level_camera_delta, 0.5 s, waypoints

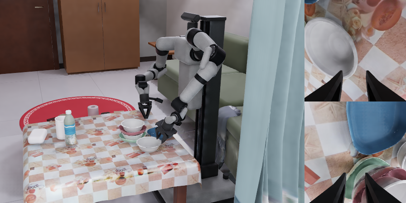R -37 775 1860, 8 93 -37, 24 -38 -89, 26. L 43 786 1579, -33 91 27, 69 42 -58, 32. Camera 873, 0 34 94, 100 0 0

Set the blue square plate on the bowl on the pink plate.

R545527513496478496501 L500500500500500500501
